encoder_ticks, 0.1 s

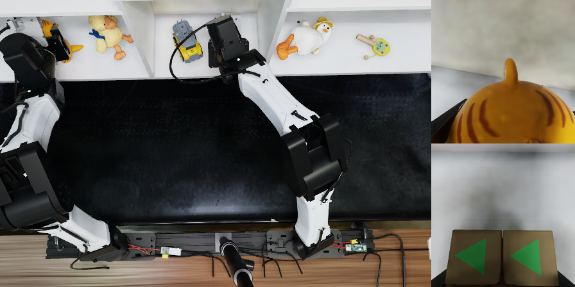R joints 26 122 96 -23 15 18, 527 -47 118, 68 4 -73, 3 -100 -2, 49. L joints 18 107 69 20 3 3, 535 415 190, 92 24 -30, 24 -97 -4, 59. Camera 58 -2 880, 25 -2 -97, -2 -100 1
2344,3431,3141,1784,2221,2254,49,2257,3265,2838,2278,2086,2087,59

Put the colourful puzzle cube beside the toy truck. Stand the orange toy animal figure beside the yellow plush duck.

2343,3447,3149,1795,2246,2261,22,2257,3268,2839,2276,2086,2090,41
